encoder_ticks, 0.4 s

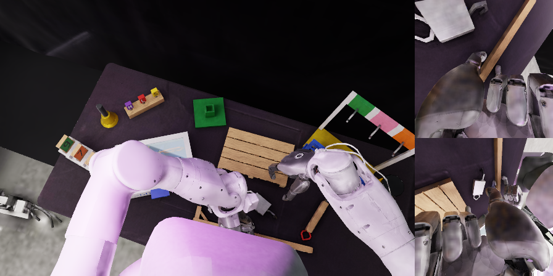R joints 83 -49 1 90 -113 38 24, 409 -138 113, -35 -3 -94, -77 -57 30, 62, tips -60 -58 199, -56 -132 199, -27 -77 97, -7 -80 91, 11 -88 81. L joints 92 -7 -42 80 125 -53 -27, 254 -91 16, 4 -76 -64, -100 -5 -1, 37, tips -51 72 195, -50 119 195, -27 77 97, -6 80 92, 12 87 83. Camera 179 28 1032, 32 10 -94, 28 -96 0
2993,1485,2054,3077,758,2475,2316,62,-60,-58,199,-56,-132,199,-27,-77,97,-7,-80,91,11,-88,81,3093,1970,1567,2962,3469,1443,1739,37,-51,72,195,-50,119,195,-27,77,97,-6,80,92,12,87,83

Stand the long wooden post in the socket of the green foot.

2993,1485,2054,3077,758,2475,2316,64,-59,-58,199,-56,-131,199,-27,-77,97,-7,-80,91,11,-88,81,3081,1982,1568,2943,3469,1441,1735,19,-47,79,192,-47,110,193,-27,77,97,-6,80,92,12,87,83
